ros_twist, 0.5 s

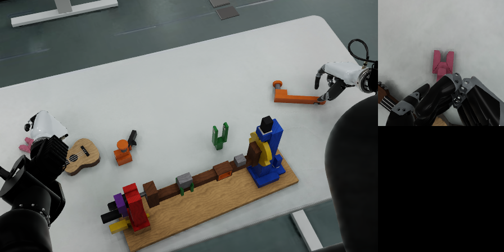R 563 -332 39, 18 65 -74, 97 -23 4, 31, tips -46 121 179, -51 175 197, -52 124 145, -72 130 134, -91 136 124. L 590 379 19, 14 31 -94, 86 -52 -4, 35, tips 51 108 186, 55 179 196, 55 125 144, 76 130 135, 96 133 126. Camera -14 172 858, 56 -15 -82, -26 -97 0

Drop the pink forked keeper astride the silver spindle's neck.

right_twist: {linear: {x: 0.000, y: 0.000, z: 0.000}, angular: {x: 0.00, y: 0.00, z: 0.00}}
right_gripper: {position: 0.029}
right_thumb: {thumb_x: 0.000, thumb_y: 0.000, thumb_z: 0.000}
right_index: {index_x: 0.000, index_y: 0.000, index_z: 0.000}
right_middle: {middle_x: 0.000, middle_y: 0.000, middle_z: 0.000}
right_ring: {ring_x: 0.000, ring_y: 0.000, ring_z: 0.000}
right_little: {little_x: 0.000, little_y: 0.000, little_z: 0.000}
left_twist: {linear: {x: -0.001, y: 0.001, z: -0.007}, angular: {x: 0.00, y: 0.00, z: 0.00}}
left_gripper: {position: 0.032}
left_thumb: {thumb_x: 0.000, thumb_y: 0.000, thumb_z: 0.000}
left_index: {index_x: 0.000, index_y: 0.000, index_z: 0.000}
left_middle: {middle_x: 0.000, middle_y: 0.000, middle_z: 0.000}
left_ring: {ring_x: 0.000, ring_y: 0.000, ring_z: 0.000}
left_little: {little_x: 0.000, little_y: 0.000, little_z: 0.000}
